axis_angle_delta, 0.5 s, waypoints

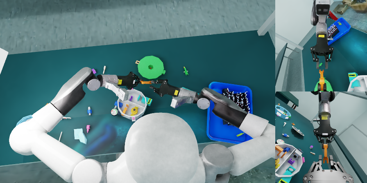R 408 -52 294, 43 90 -6, 67 -28 69, 21. L 435 13 296, 12 -87 -48, -67 28 -69, 7. Camera 8 51 1260, 36 -2 -93, -9 -100 -1

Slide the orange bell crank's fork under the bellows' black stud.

right position: 1.0 2.1 0.1; rotation: 0.63 -0.78 -0.06 0.7; gripper: 2.2
left rotation: -0.38 -0.52 0.76 0.1; gripper: 0.0
